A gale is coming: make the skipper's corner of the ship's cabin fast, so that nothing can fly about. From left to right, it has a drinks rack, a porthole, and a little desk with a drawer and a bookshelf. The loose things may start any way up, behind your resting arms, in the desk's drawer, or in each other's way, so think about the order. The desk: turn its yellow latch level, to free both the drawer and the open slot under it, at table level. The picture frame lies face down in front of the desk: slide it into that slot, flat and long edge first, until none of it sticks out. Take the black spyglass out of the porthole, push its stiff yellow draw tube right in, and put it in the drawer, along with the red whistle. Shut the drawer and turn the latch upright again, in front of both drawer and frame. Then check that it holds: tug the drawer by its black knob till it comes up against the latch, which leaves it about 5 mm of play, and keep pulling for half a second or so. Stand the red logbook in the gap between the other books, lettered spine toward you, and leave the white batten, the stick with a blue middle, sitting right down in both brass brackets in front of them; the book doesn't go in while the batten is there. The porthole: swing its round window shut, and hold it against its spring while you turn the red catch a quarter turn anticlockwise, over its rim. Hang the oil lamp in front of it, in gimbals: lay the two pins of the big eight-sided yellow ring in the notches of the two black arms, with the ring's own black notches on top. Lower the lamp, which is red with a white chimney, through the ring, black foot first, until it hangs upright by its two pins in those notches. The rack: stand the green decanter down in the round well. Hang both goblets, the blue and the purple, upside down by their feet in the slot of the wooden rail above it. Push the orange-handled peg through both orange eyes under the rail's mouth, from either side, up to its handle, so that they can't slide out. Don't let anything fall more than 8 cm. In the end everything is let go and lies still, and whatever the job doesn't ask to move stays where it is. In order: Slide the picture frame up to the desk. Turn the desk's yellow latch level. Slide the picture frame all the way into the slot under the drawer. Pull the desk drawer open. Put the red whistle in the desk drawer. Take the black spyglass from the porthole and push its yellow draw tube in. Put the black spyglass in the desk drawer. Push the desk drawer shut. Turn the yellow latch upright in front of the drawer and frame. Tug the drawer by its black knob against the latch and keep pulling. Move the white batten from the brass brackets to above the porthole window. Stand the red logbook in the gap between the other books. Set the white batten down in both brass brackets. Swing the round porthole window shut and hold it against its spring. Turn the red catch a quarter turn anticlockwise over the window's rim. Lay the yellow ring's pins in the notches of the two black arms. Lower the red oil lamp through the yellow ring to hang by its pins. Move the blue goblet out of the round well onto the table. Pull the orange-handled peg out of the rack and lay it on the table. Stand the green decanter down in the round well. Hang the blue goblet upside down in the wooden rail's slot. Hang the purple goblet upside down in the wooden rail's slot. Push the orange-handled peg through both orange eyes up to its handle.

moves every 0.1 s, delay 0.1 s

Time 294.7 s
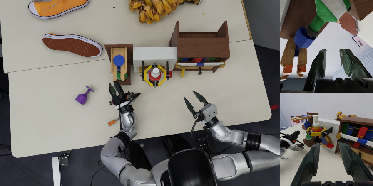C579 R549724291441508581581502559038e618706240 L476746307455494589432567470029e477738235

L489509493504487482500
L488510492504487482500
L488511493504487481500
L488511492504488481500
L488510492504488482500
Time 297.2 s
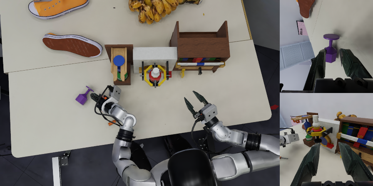C579 R549724291441508581581502559038e618706240 L453760297433552553543586471029e485744234

hold
L501498500
hold
hold
hold
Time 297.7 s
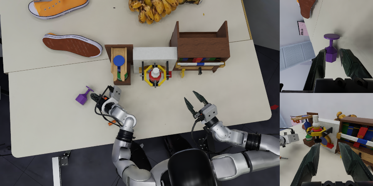C579 R549724291441508581581502559038e618706240 L453760297432551553542586471029e485744234

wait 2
L493505505499500501500
L488510509499500503500
L487513508
L489512508
L491509508
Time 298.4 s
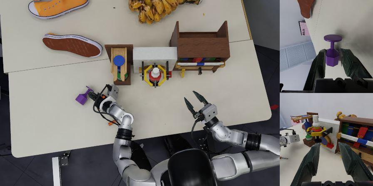C579 R549724291441508581581502559038e618706240 L450762299430548553538588470029e486744235

L493508508500499499500
L495507506
L497506504
L497505504
L497505506
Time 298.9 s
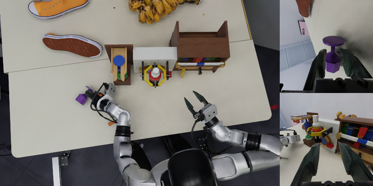C579 R549724291441508581581502559038e618706240 L446765301429548552537588470029e486743237

L497505506
L498505505
L500503504
L502502503
L503501502500501499471
